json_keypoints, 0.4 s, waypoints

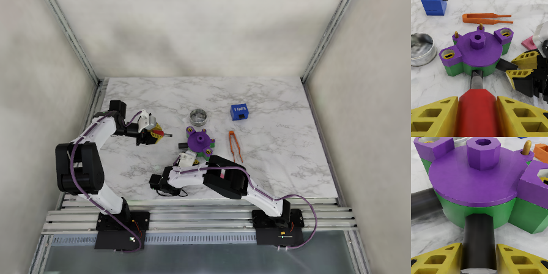R 248 41 26, 84 -34 -43, -37 -93 1, 28. L 312 167 150, 12 -87 -47, -99 -14 1, 30. Camera -171 -4 943, 51 -2 -86, -1 -100 1
{"right": {"points": [147.9, 81.4, 77.6, 257.2, 63.1, 25.6, 239.3, 18.4, 26.1]}, "left": {"points": [297.6, 272.3, 206.5, 287.2, 164.0, 150.2, 336.4, 171.0, 149.5]}}

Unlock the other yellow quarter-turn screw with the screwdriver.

{"right": {"points": [145.3, 82.1, 88.5, 258.6, 74.1, 36.4, 232.6, 9.1, 36.8]}, "left": {"points": [297.6, 272.3, 206.5, 301.9, 166.1, 150.0, 321.7, 168.9, 149.7]}}
